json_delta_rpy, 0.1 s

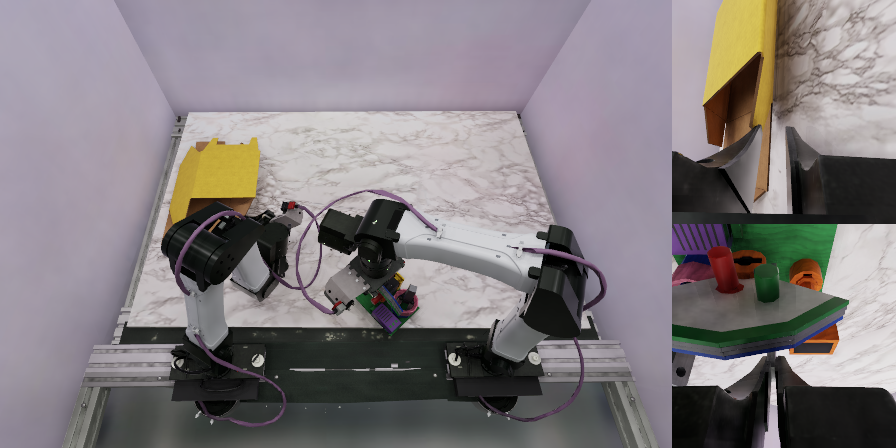R 173 -65 143, 6 -8 -100, 76 65 -1, 6. L 348 269 44, 92 33 -22, 2 -58 -81, 20. Camera -107 49 848, 48 -1 -88, -1 -100 0

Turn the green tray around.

{"right": {"position": {"x": -1.0, "y": 5.2, "z": -0.2}, "rotation": {"roll": 0.0, "pitch": 0.0, "yaw": 5.3}, "grip": 0.00}}
